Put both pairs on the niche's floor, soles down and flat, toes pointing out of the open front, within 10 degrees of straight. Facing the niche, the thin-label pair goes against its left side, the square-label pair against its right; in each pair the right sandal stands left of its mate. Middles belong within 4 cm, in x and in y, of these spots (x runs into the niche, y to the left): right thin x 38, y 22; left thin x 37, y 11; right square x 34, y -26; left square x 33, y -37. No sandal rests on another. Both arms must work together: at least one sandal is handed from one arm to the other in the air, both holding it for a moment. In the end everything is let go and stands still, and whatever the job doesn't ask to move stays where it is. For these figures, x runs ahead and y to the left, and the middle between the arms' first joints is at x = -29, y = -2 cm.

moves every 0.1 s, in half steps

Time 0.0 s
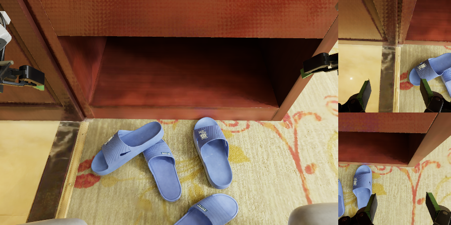C554 R593611357496588548600500508087e590566207 L413611345496588547600501507087e442566197

L518510503500498500460
L536522504499498502460
L576544510501496504460
L610560517503494505466
L643576518505492506482
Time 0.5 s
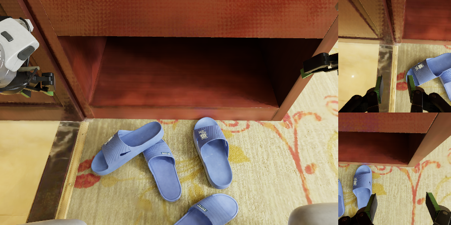C554 R593611357496588548600500508087e590566207 L422618346492588546600504509041e443566198

L656584516505492506489
L659588511505492506500
L660588509505492504500
L660588502506494502500
L663588499506494500500
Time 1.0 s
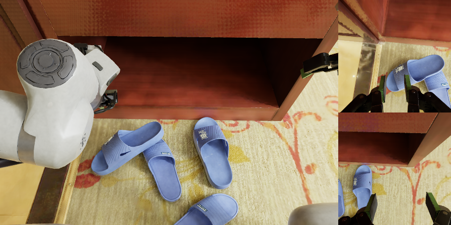C554 R593611357496588548600500508087e590566207 L451634347484586548598509515035e444565199

L663588491505496497500
L665588485506498495500
L662588478506498493500
L664586473509500492500
L663584468509500492500
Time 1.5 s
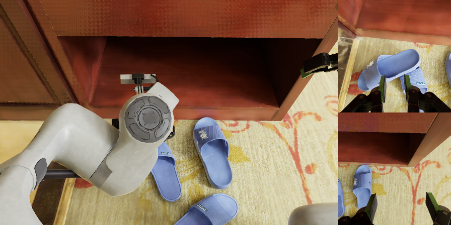C554 R593611357496588548600500508087e590566207 L480650343483582554598509517035e448560205

L662582464507500490500
L656580464507500490500
L653578467507500490500
L649578466507500490500
L647580466509502490500
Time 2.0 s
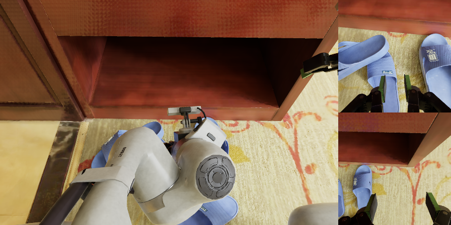C554 R593611357496588548600500508087e590566207 L508665335487578561599505516035e460560210

L636580471509502490500
L624580474509502490500
L591568489507500492500
L562552503506500495500
L531526515507498498500
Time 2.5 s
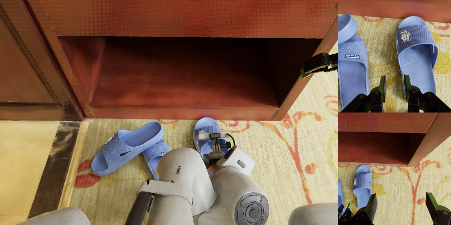C554 R593611357496588548600500508087e590566207 L527680328491578562599501514035e474565213

L515506521507498498500
L507494519507498498500
L506490516509498498500
L504490514509500498500
L504492514509500498500
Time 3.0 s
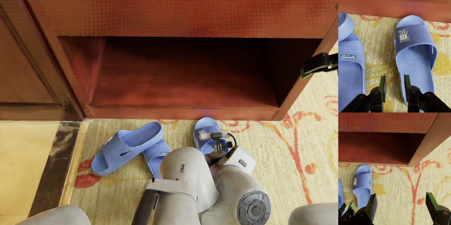C554 R593611357496588548600500508087e590566207 L528681330491578562599500515035e477566214

L503492511509500498500
L500494508506500500500
L500496506
hold
hold
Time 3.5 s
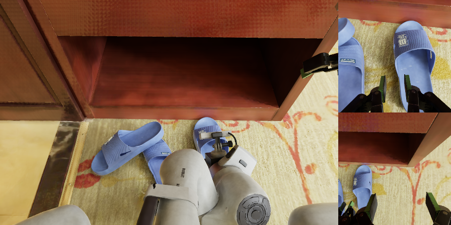C554 R593611357496588548600500508087e590566207 L528680331491575566599499515035e478569212

hold
L499502496
L499502496
L499502496
L499502496
L499502496
L499502496
L499502496
L499508504
L499516512498502501500
L497534526
L494552542
L493560552
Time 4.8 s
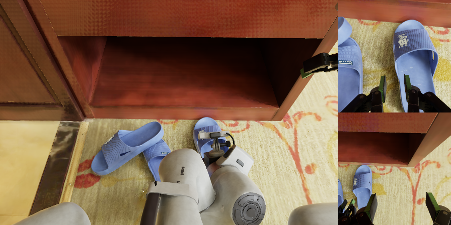C554 R593611357496588548600500508087e590566207 L528685334492575566599499514035e482570215

L494560557
L499552554
L502544551
L504536543
L503530538
